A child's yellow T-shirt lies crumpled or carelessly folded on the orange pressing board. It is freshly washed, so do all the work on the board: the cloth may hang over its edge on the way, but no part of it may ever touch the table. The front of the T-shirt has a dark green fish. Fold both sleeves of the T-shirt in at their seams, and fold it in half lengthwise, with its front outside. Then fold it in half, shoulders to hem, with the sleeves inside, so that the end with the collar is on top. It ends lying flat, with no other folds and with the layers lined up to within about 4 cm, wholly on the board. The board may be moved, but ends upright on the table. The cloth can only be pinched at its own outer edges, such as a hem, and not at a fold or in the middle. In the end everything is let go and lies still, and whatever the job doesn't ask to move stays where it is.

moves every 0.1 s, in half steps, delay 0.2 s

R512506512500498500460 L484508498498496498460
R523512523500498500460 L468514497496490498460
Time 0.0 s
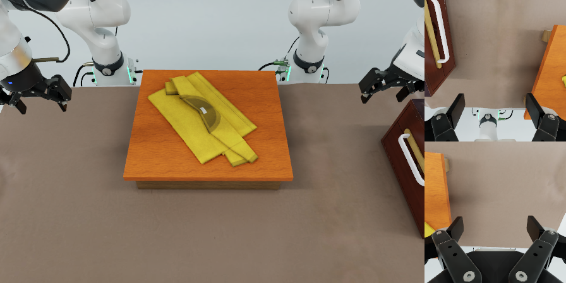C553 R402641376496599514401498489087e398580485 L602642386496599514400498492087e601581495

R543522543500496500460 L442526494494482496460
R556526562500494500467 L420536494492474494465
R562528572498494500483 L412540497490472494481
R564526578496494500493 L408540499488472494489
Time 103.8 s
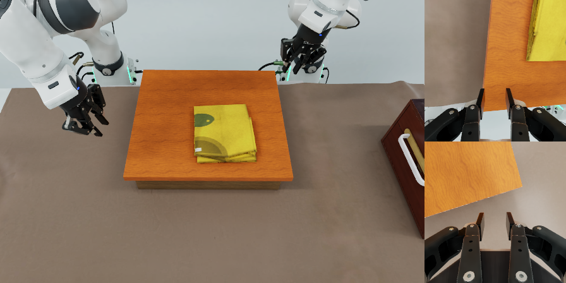C553 R430659377526596502470511405033e394578494 L558660434474597497404474487033e608586552

R498500492
R498500492
R498500492
R498500492
R498502494
R498502494
R500504496
R500502496
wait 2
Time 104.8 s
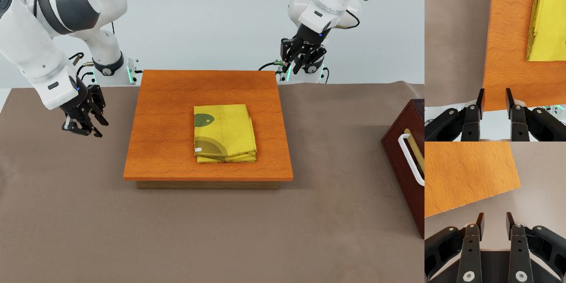C553 R430659377526597502470510405033e395578493 L558660434474597497404474487033e608586552

hold
R500498504
R500498504
R500498504
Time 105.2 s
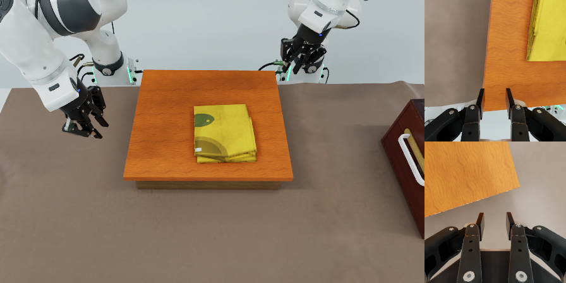C553 R430659376525597502470510405033e395578493 L558660434474597497404474487033e608586552

R500498504
R500498504
hold
hold
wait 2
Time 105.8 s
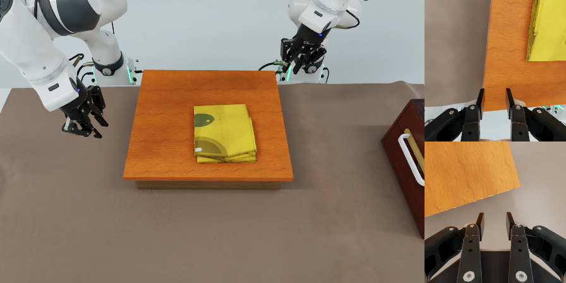C553 R429659376525597503470510405033e395578493 L558660434474597497404474487033e608586552

hold
hold
hold
hold
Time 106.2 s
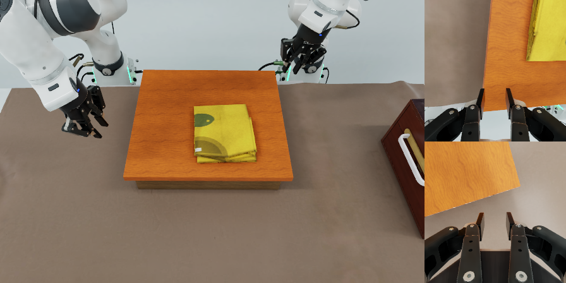C553 R429659376525597503470510405033e395578493 L558660434474597497404474487033e608586552

done
